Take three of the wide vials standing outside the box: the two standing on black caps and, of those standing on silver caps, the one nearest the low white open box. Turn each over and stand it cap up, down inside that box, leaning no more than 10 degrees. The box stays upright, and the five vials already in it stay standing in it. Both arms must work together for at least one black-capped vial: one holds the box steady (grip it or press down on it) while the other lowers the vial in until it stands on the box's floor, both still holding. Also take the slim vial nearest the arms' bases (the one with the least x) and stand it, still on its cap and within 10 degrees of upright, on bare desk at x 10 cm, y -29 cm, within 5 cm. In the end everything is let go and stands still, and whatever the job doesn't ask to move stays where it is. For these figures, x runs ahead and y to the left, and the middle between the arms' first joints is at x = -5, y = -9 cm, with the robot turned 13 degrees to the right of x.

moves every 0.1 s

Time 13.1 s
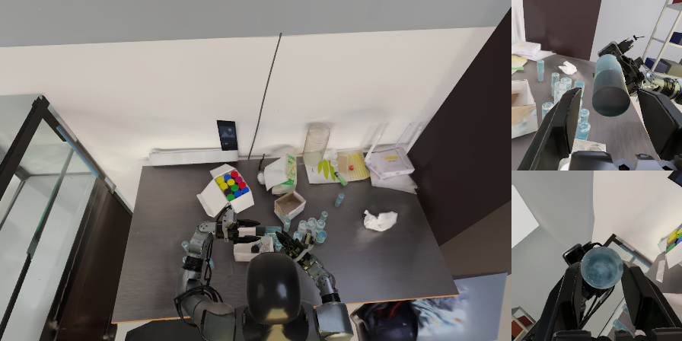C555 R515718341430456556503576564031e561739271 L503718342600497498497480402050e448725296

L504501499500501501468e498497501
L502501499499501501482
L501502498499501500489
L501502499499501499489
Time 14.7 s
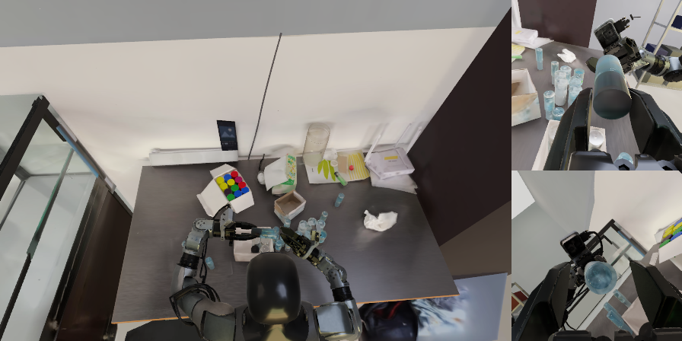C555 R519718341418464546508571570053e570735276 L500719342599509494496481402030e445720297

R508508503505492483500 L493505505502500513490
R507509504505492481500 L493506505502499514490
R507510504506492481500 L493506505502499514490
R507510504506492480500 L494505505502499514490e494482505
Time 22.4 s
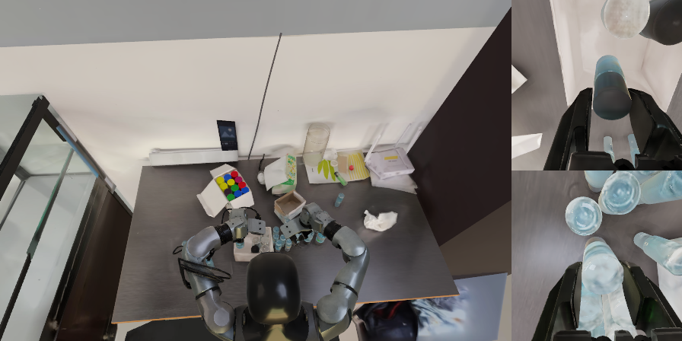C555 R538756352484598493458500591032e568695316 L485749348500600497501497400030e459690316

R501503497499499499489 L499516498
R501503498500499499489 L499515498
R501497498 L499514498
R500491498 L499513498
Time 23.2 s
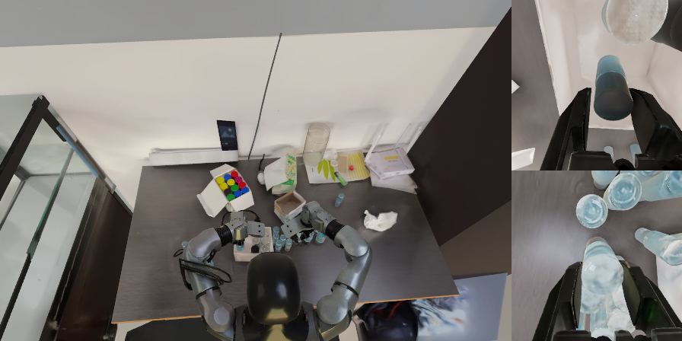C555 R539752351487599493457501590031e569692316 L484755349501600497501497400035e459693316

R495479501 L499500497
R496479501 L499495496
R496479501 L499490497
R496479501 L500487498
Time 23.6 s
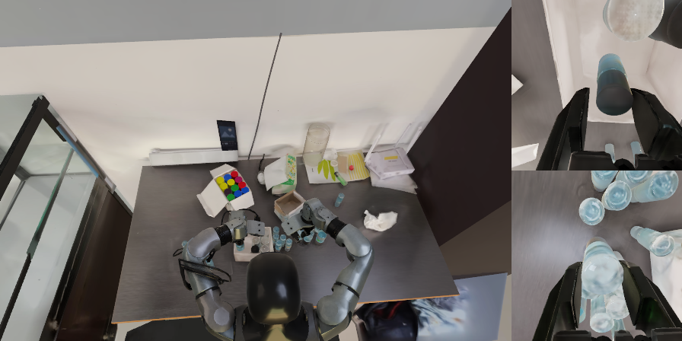C555 R539746351487599493457501590031e570689315 L484752349501600498501498400035e459691316

R495479501 L500487497
R496479501 L499488497
R496479501e498484499 L499487497
R496479500e498484498 L500486497
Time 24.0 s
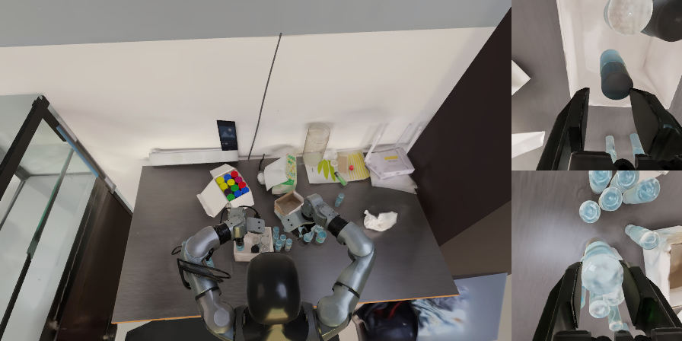C555 R539740352487599494457500590031e570686315 L484747349501600498500498400035e458688315

R496481498499501503490 L502487495498499495500
R496484497498501504490 L503488494497499490500
R494483498499501507490 L505488494497499486514
R492482499500501510490 L508488494496500485514
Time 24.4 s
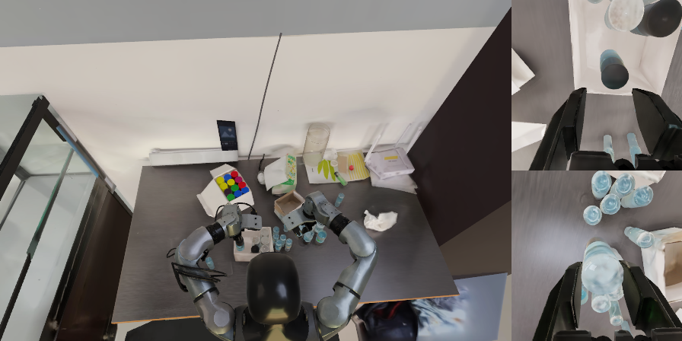C555 R539735351484598492458500591031e570683314 L484742349510599498503498400044e454687313

R490482499500501513490 L510489493496500483508
R488484497500500515490 L510489492495500481500
R486485496499500518490 L510489492495499479500e483511490
R485486496499501520490e509498493 L512488493495499478500e484512491
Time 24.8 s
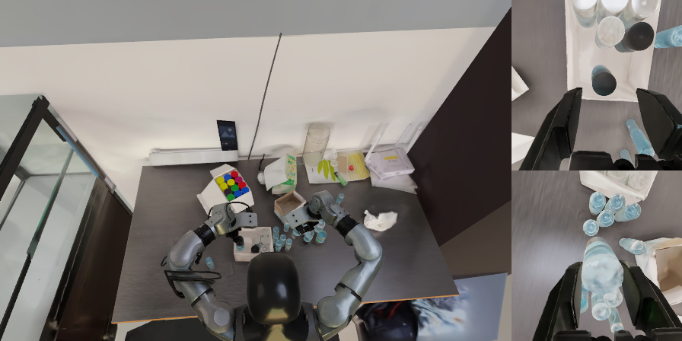C555 R536732349469595491460495592031e573683312 L485739347531595493504492400049e449688309

R482486496499501523490e510500492 L512486495497499478500
R483486496499502525490 L511484496498499477500
R482487496499502526490 L511485494497499477500
R482484497501502527490 L512485494496499477500
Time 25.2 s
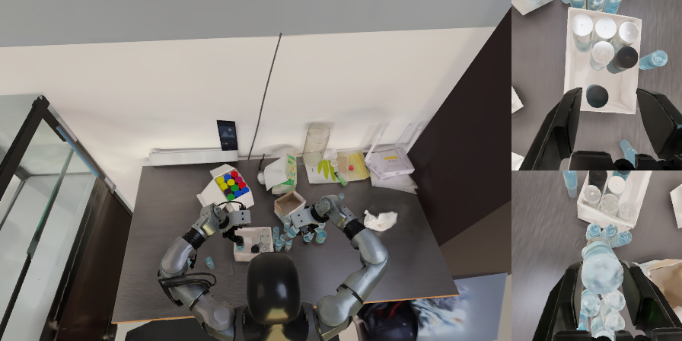C555 R532731347445583489465489593031e577685309 L487736346553584493505488401049e444692306

R481482497501502527490 L512484495496499476500
R482481497501502527490 L511484495496499476500
R481481496501501528490 L510483495497498476500
R482481497501502528490 L510483495497498476500
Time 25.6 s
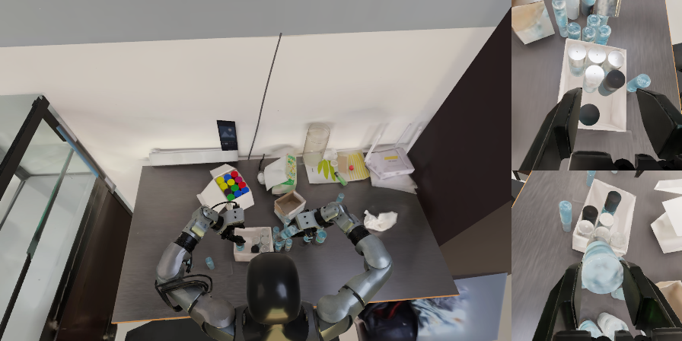C555 R528729345424564490472482594031e580689307 L490732344573567491504483402049e441695303

R482480498501502528490 L510482495497498476500
R484479499501502526490 L510482496498499477500
R489481501502502519490 L507486497499499484500
R490482501502502518490 L506486498499499485500
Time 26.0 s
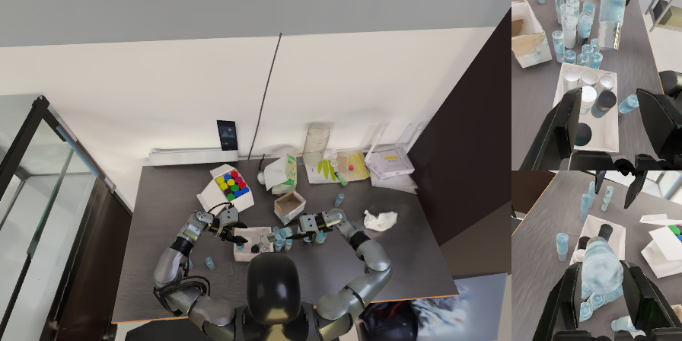C555 R523726343411544490479477595031e582694305 L492728344586550492502480402049e439698300

R490484500502502518490 L505487497498499484500
R491484500501502518490 L505488497497499484500
R492483502502503517490 L504487497498499485500
R492484502501503517490 L504487498498499485500
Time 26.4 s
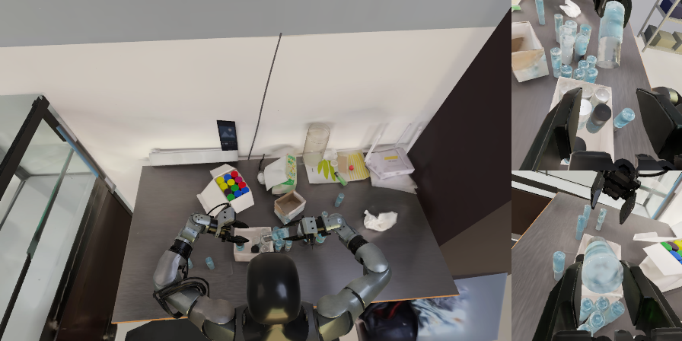C555 R521725342405530491483475595031e582697305 L493726343592538492501477403049e439700299

R493485501501503516490e500515497 L504488497498499486500e498511495
R494485502501502515490 L504488498499499487500
R495485503502502513490 L504488498499499488500
R495486503503502512490 L504488498499499489500
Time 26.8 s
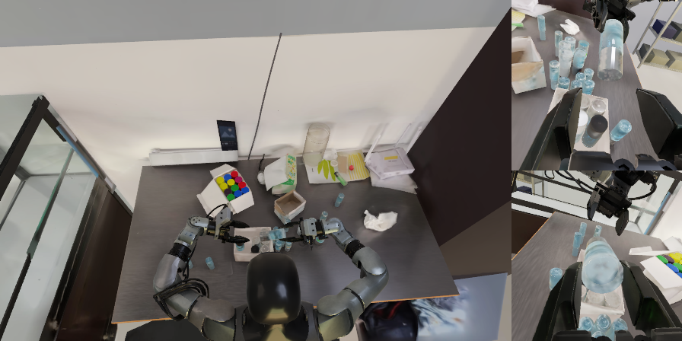C555 R518723340401514492489474596031e581703304 L494724343597524494500475403049e438703298

R497487502502502511490 L503490498499499489500
R497487502501502511490 L503491498499500490500
R498488502501502511490 L503491498499500490500
R498489502501502510490 L503491498499500491500
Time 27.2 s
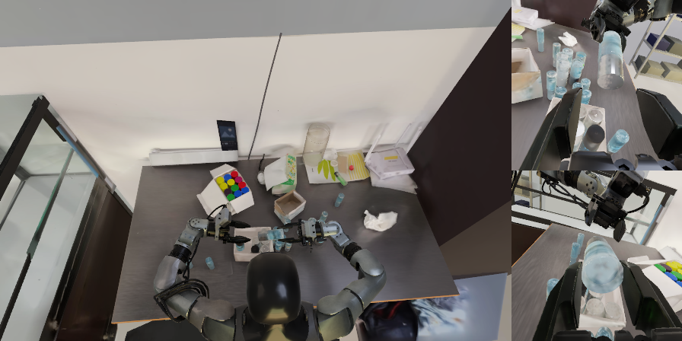C555 R517722340400504493492474596031e581706304 L494722342599516494498475403049e438705297

R498489503501503510490 L502491497499499491500
R498488503501503510490 L502491497499499491500
R498489503501502511490 L502491498499499490500
R498489502501502511490 L502491498499500490500
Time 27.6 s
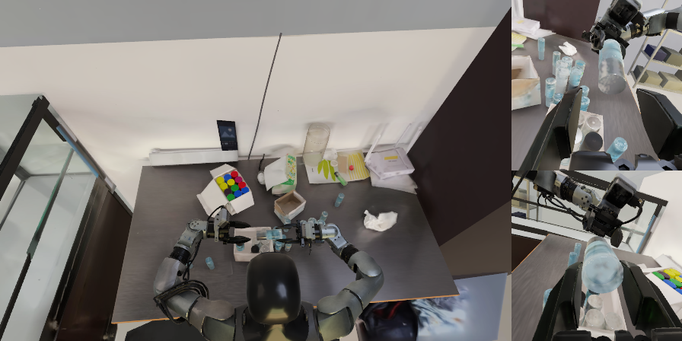C555 R515721339400495494496474596031e580709303 L495721342600508496498474403049e438706297

R498489502501502511490 L503491497499500490500
R498489502501502510490 L502491498498499490500
R499490503501502508490 L501492498499499493500
R501491504501502505490 L501493499499500495500
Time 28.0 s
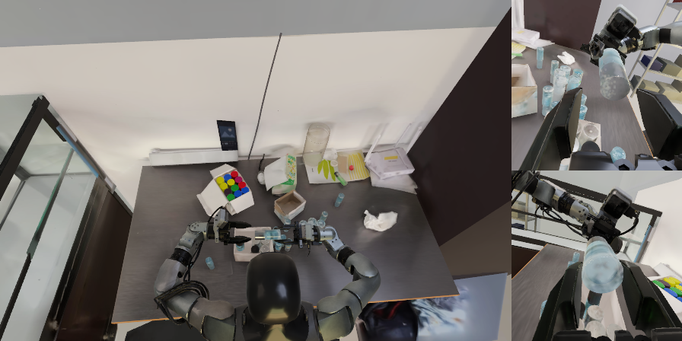C555 R514720339401487495498474596031e579711303 L495720342600501497497473404049e438707296

R502492504501502503490 L501495498500500497500
R502493503501502503490 L500496498
R502493503501502503490 L500496498
R502493503501502503490 L500496498
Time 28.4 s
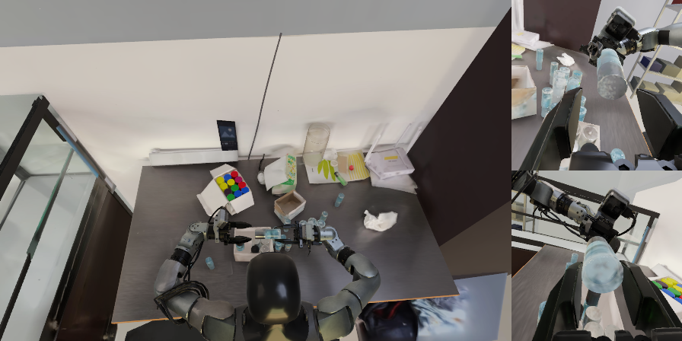C555 R514719339401486496500473596031e579711303 L495719341600499497497473404049e438707296

R501494502 L500497499
R501496501
R500498500
hold
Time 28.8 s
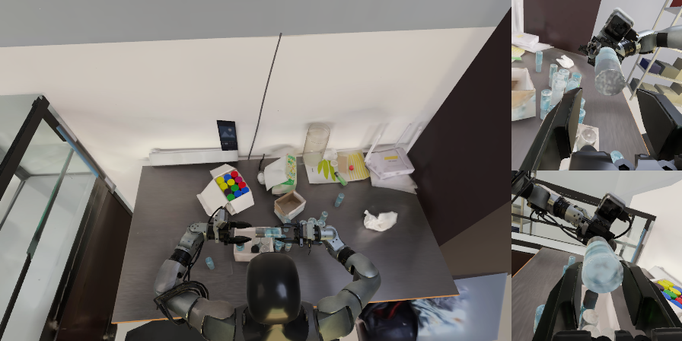C555 R514718340401484497501473596031e579711303 L495718341600498497496473404049e438707296

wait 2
L505500500
L510501499
L513501498
L514501498
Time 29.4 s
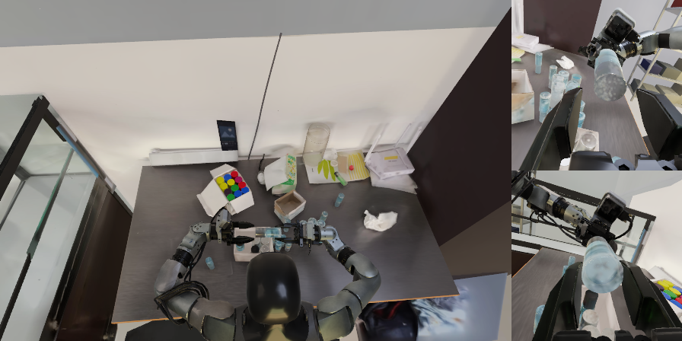C555 R514718340401484497501473596031e579711303 L498718341600498497497474404049e438708296

L514501498
L513501498
L513501498
L513501499
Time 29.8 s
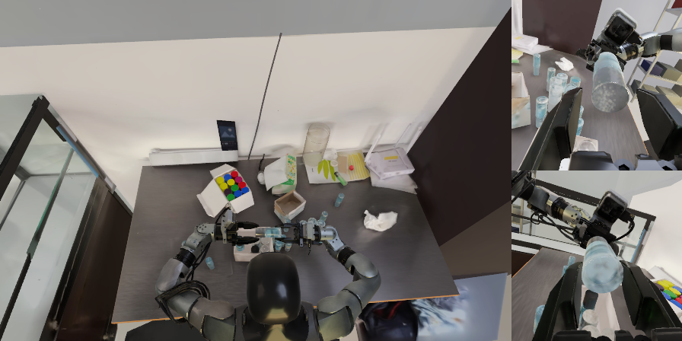C555 R514718340401484497501473596031e579711303 L502718341600497498497473404049e438708297

L509502499500501500469
L505502499500501501469
L502502499500501501482
L502502499500502501489
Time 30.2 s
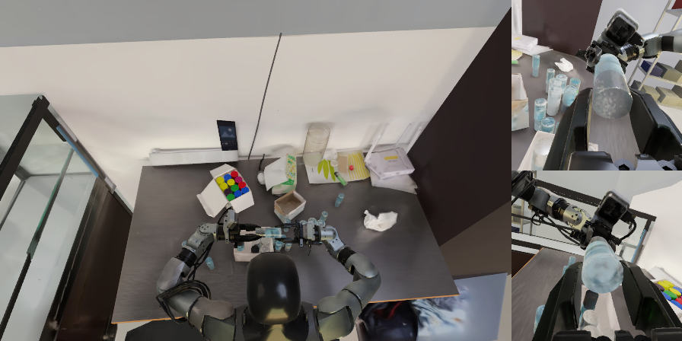C555 R514718340401484497501473596031e579711303 L503718341600497498497473404030e439709297

L502502499500501501489
L502502499500501501489
L501501498
L501501498
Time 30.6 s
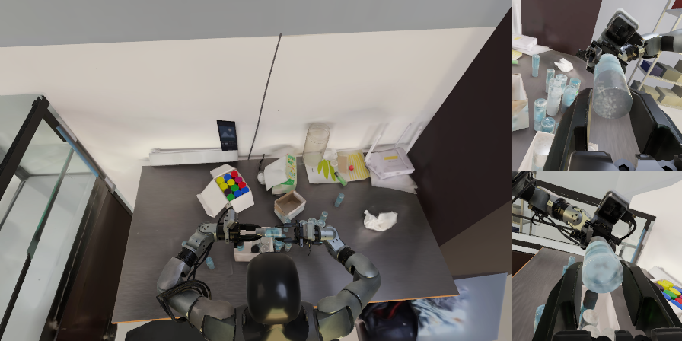C555 R515718340401484497501473596031e579711303 L504718341600497498497473404030e439709298

R500500500500499500524
R500500500500500500524 L500500499
R506500500500500499516 L494500500
R512501500 L488499502501500501490
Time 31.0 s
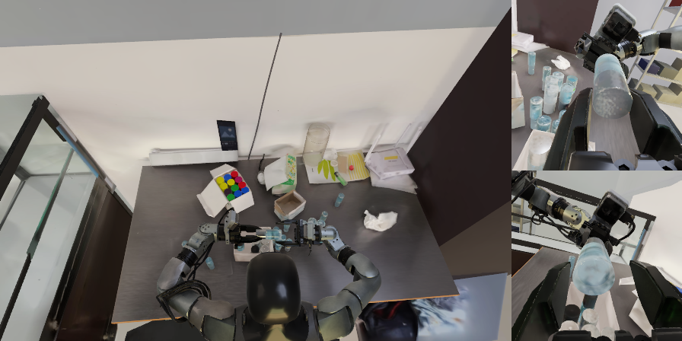C555 R515718340401485497501472596053e579711303 L503719340600498495495472404030e439708297

R514503501498501496500 L487501503501500506490
R514506503497503493500 L489502503502500511490
R513508504495503491500 L491504502502500513490
R511508502495503491500 L492506501501500514490
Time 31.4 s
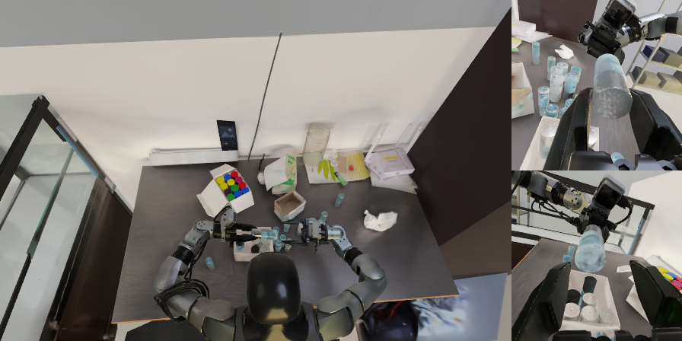C555 R521720341400493501503475597053e582708301 L500719341599510494497474403030e438705297

R511509503495503489500 L493506500501500515490
R511510503495504488500 L493506501502500516490
R510513503494504486500 L494507501502501517490
R510514502493504485500 L494507501502501517490
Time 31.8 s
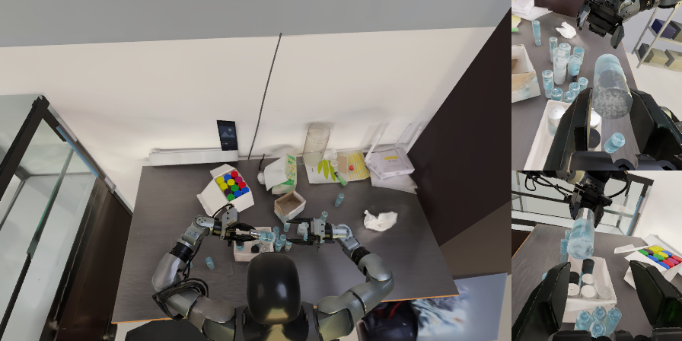C555 R524722343400505507505480598053e585703300 L499720340596527493499476403030e438701298

R510514503494504485486 L493507501501500518490
R510514503494504485486 L493508501501500518490
R511514503494504485492 L493508501502500518490e503494504
R511514503493504485500 L493508502502500518490
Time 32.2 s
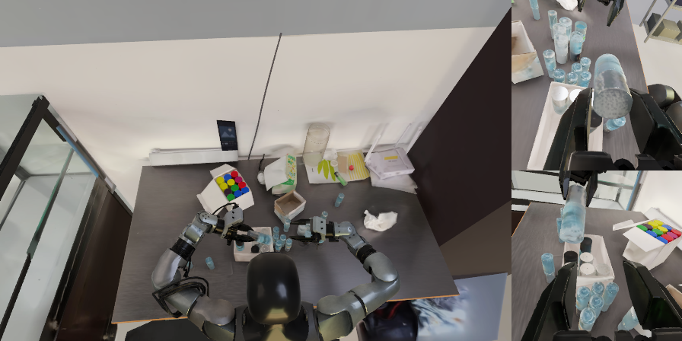C555 R529726345404525512508485599040e586697298 L497723340587548491503478403030e439697300

R512515503493505485500 L493506502502500518490
R512515503493505485500 L493504503503500517490
R513515503493505485500 L493506501502500518490
R513514503494505485500 L493507501502500518490
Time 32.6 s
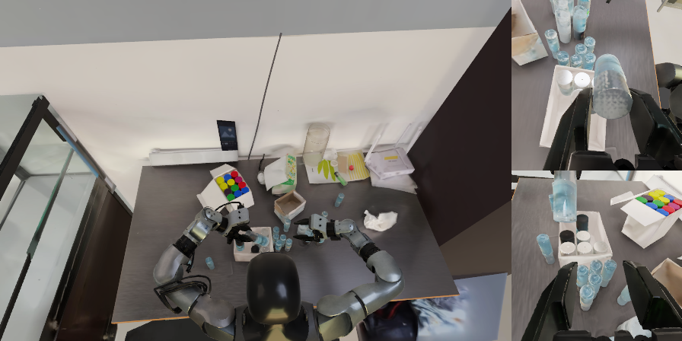C555 R532729347410541515513491599040e587693298 L496723340575566492505482402030e441693302

R514514504494505485500 L493507501501500518490
R514514504494505485500 L492508502501500518490
R514515504493505485500 L492507502502500518490
R515515504493506484500 L492507502502500518490
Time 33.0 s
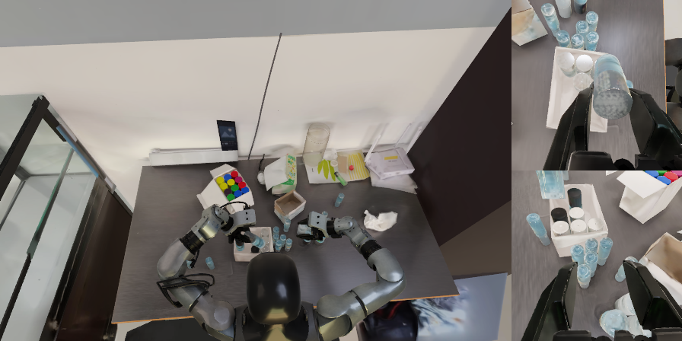C555 R536733348420557517517495598040e587690298 L494725340559580492506485401030e444690305

R515514504493506484500 L492507502502500518490
R515513504494505485500 L492506502502500517490
R512510502496504490500e499502501 L493504503502499512490
R511510502496503490500 L493504503502499511490
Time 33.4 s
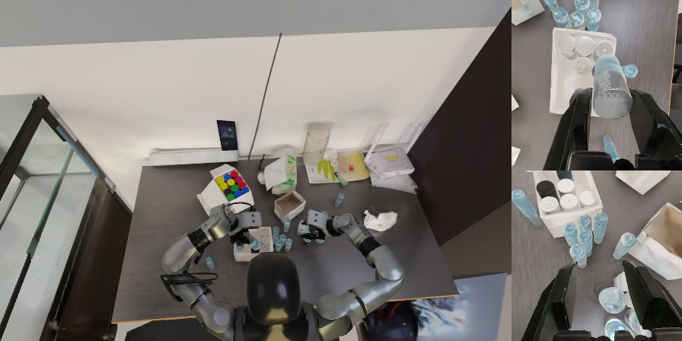C555 R540737349430569518523498597040e586689299 L493727340543590492507488401030e447687308

R509508503497503490500 L494504503502500511490
R508505504497503490500 L495503503502500511490
R509507503497503491500 L494503503502499511490
R509508503496503491500 L494502503502499510490
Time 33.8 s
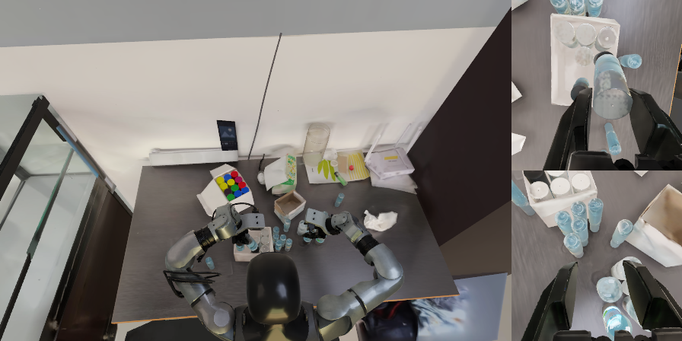C555 R542738350438577517525499597040e585689300 L492728339532595493507490401030e450685309

R509508503496503491500 L495502503502499510490
R510506503497503492500 L495502503502499508490
R510506503498503493500 L495502504502499508490
R509506503498503493500 L496501504502500507490
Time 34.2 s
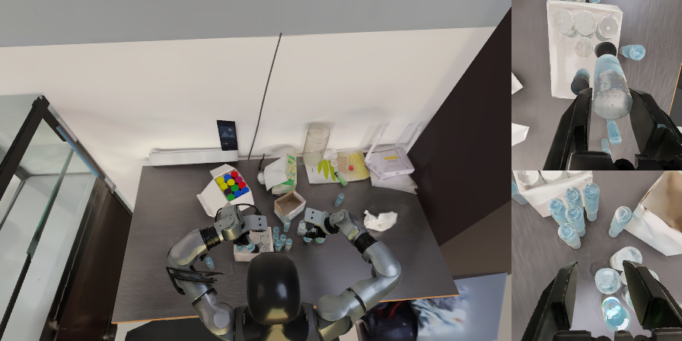C555 R544740351445582516528500596040e584688302 L491729339522597493506491401030e452683311

R508505503498502494500 L497500504502500507490
R508504503498502494500 L496500504502499506490
R508504503498502494500 L496501504502499506490
R507504503498502494500 L496501504502499505490
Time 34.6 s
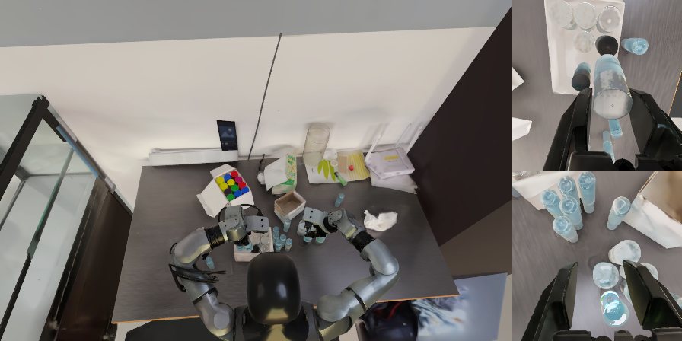C555 R545741352450585515530500595040e583688303 L491729339515599493506492400030e455682312

R507503502499502496500 L497500504502499504490
R507503502499502496500 L497499504502499504490
R507503503499502495500 L497499504502499505490
R507504503499502494500 L497500504502499505490
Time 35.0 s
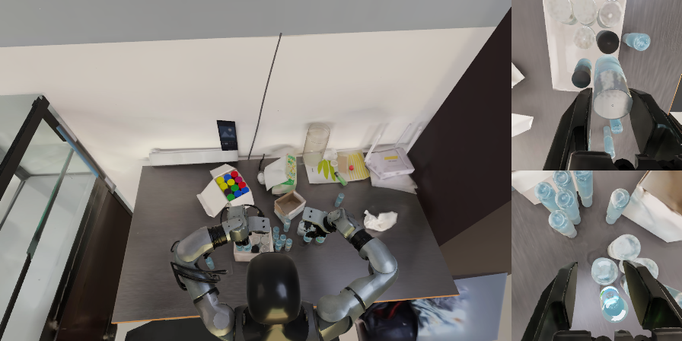C555 R546742352453587515531501595040e583688304 L490730339511599494506493400030e456681312

R507504503499502494500 L496500504502499505490
R508503503499502495500 L496500504502499505490
R508503503499502495500 L497500504502499506490
R507503504499502495500 L497500504502499506490e507492500
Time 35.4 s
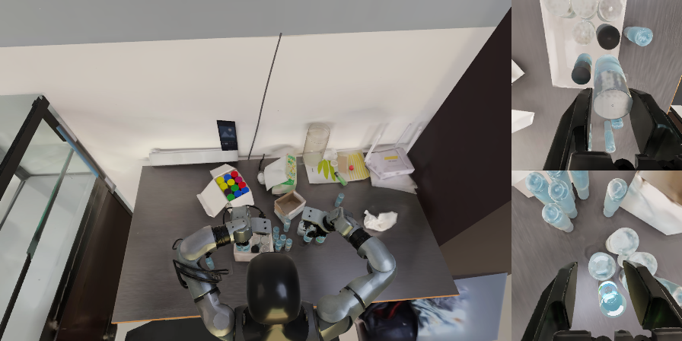C555 R548743352458589514533500594040e582688305 L490730339505600494505494400030e458680313

R505502503499502496500 L497499505502499504490e505493499
R505501502 L497499504
R505500502 L499501502
R503500502 L499499503
